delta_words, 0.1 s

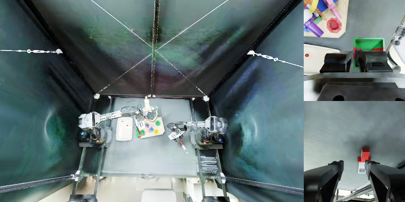R 267 1187 184, 24 89 -38, 87 -2 49, 31. L -72 996 244, 7 94 -32, 33 -33 -89, 3. Camera 1240, 2 90 44, 100 -2 0

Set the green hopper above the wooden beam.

R right 0 tipaway 0 open 1 L right 19 up 45 away 56 tipaway 7 cw 1 tipright 10 close 3
